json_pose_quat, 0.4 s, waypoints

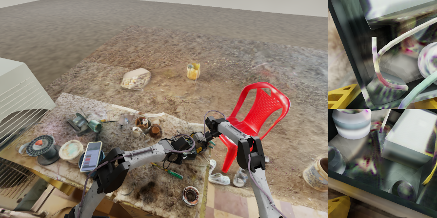R 428 -127 23, -27 77 -57, 88 43 17, 69. L 338 -3 37, 39 -14 -91, -29 -96 3, 54. Camera -76 48 851, 70 2 -71, 5 -100 2
{"right": {"position": [0.428, -0.127, 0.023], "rotation": [0.346, -0.435, -0.773, -0.306], "gripper": 0.069}, "left": {"position": [0.338, -0.003, 0.037], "rotation": [0.044, 0.967, -0.138, 0.208], "gripper": 0.054}}

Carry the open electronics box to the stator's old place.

{"right": {"position": [0.427, -0.124, 0.034], "rotation": [0.345, -0.433, -0.775, -0.305]}, "left": {"position": [0.343, -0.002, 0.027], "rotation": [0.034, 0.968, -0.136, 0.206]}}
